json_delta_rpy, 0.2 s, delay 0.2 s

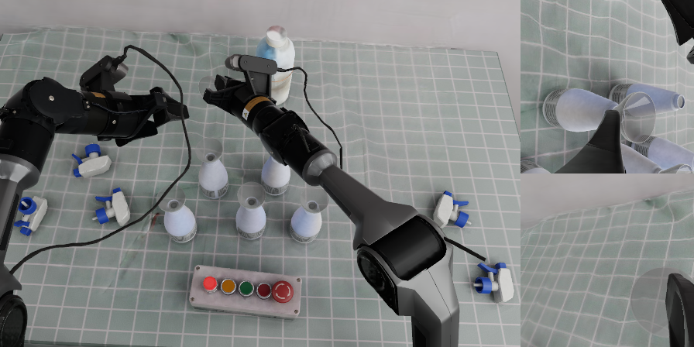R 521 63 177, 77 52 -38, 28 -79 -54, 8. L 392 144 247, 41 -58 -70, 3 -76 65, 67. Camera -2 3 861, 44 -2 -90, 2 -100 3

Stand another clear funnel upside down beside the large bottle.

{"right": {"position": {"x": 1.5, "y": -4.1, "z": -13.5}, "rotation": {"roll": -6.6, "pitch": 2.1, "yaw": 2.8}, "grip": 0.01}, "left": {"position": {"x": -17.1, "y": -0.9, "z": -5.9}, "rotation": {"roll": 5.8, "pitch": -0.4, "yaw": -1.5}, "grip": 0.68}}
